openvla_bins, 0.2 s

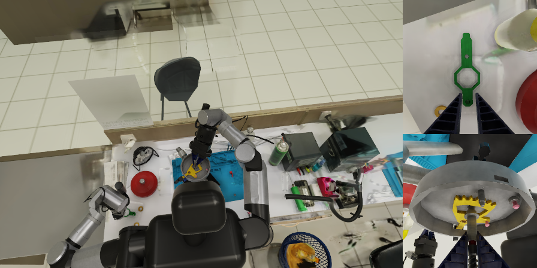R -30 156 1175, -26 81 52, 84 46 -29, 13. L -415 415 1231, -14 48 87, 16 -85 50, 21. Camera 1323, -2 -51 -86

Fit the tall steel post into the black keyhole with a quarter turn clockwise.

128 129 130 128 128 128 0 128 128 128 128 128 128 52
